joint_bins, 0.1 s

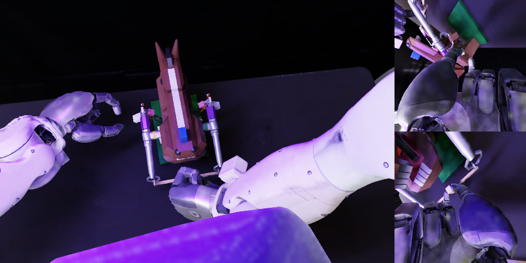R joints 116 -6 -65 111 -148 2 -37, 392 6 81, 79 7 -61, 6 -100 -4, 13, tips -45 -81 192, -43 -105 197, -27 -77 97, -7 -80 92, 12 -87 82. L joints 85 -54 -15 86 -69 -11 1, 529 145 145, 7 -63 -77, 99 10 0, 26, tips -47 74 189, -45 113 194, -27 81 96, -7 82 90, 12 88 79. Camera 173 13 798, 42 -6 -91, -13 -99 0

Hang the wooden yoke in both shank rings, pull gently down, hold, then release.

127 129 128 127 128 130 127 0 128 128 128 128 128 128 128 128 128 128 128 128 128 128 128 128 128 128 128 128 128 128 76 128 128 128 128 128 128 128 128 128 128 128 128 128 128 128
